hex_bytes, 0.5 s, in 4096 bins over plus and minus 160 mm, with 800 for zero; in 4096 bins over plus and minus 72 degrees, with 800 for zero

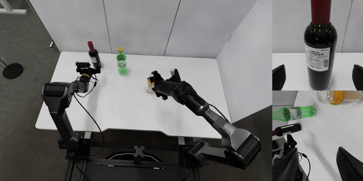R 91 660 383, -39 71 58, 40 70 -58, 51. L -275 812 616, 5 28 96, 100 0 -5, 90. Camera 940, 1 89 46, 100 -2 0

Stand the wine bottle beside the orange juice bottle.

8008008008008008007CE80D828B588007FF80119A
